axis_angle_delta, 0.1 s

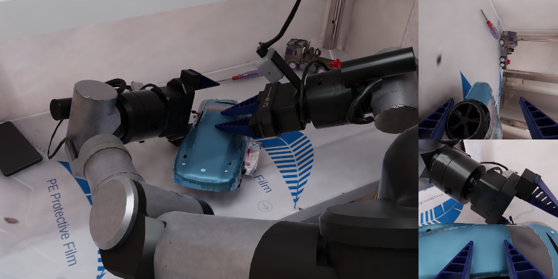R 443 59 104, 70 64 -33, 67 -74 0, 40. L 551 19 60, 24 -92 -31, 8 -30 95, 86. Camera -61 405 553, 66 -41 -63, -53 -85 0

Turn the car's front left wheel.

right position: -0.1 -0.1 -0.2; rotation: -0.49 0.85 -0.21 0.5; gripper: 4.0
left position: -0.8 1.5 1.0; rotation: 0.22 0.65 0.72 0.6; gripper: 8.5
